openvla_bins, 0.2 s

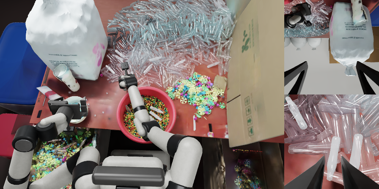R -103 -99 1265, -17 -16 97, 97 -20 14, 30. L -278 20 792, 0 -51 86, -100 0 -1, 89. Camera 1182, -1 -38 -92

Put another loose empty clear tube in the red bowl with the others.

127 130 132 128 128 128 86 128 128 128 128 128 128 253
